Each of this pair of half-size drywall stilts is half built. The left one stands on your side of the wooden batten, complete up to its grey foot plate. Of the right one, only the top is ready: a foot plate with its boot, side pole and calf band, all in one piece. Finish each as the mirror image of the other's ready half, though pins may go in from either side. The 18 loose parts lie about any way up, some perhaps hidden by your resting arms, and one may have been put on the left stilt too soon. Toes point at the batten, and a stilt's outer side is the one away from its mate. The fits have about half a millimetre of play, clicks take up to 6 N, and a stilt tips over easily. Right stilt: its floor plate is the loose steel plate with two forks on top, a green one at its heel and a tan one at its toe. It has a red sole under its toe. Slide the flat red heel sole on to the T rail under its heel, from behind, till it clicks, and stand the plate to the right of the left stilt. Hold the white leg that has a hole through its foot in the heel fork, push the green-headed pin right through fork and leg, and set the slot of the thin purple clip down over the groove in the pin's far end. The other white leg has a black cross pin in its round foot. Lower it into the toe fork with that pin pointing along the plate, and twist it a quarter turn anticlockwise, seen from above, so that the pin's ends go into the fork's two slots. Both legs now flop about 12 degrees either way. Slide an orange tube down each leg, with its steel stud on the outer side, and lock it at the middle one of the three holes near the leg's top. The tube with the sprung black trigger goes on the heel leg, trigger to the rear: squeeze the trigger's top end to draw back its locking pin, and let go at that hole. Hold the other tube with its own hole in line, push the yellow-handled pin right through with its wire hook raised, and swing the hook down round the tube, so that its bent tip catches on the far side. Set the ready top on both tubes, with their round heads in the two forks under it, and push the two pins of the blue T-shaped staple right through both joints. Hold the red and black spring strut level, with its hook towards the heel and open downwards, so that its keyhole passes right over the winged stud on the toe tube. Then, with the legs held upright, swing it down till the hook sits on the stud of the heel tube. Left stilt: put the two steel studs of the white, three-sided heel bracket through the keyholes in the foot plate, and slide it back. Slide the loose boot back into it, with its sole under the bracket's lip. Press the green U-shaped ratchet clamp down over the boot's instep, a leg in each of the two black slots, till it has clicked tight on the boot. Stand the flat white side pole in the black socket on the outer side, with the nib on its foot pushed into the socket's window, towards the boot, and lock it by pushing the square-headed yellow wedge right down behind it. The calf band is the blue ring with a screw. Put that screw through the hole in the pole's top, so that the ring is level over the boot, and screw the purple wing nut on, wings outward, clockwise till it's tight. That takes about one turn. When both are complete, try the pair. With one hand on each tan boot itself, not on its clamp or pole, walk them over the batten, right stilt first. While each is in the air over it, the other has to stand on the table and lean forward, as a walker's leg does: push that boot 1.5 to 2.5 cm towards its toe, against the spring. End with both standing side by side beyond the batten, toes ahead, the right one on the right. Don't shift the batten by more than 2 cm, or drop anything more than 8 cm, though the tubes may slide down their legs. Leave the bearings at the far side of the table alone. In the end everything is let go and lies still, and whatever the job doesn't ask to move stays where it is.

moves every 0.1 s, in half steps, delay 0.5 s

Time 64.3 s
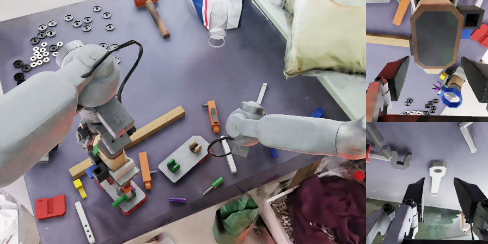C557 R557754426525571566406500535036e598647332 L454694361487598514426500433064e422597272

R506512510
R504510507
R501506502500500500474
R500502502500500502474
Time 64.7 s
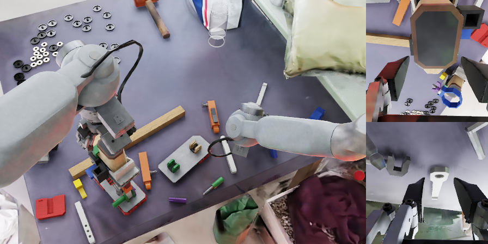C557 R558756428525570567406500535036e596649332 L454694361487598514426500433064e422597272

R498502500500500502481
R498502500500500500489
R499502498500500500489
R500502498500500500489
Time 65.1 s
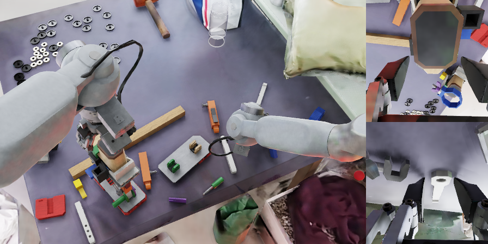C557 R559758429525570566406501535033e594650332 L454694361487598514426500433064e422597272

hold
hold
hold
hold
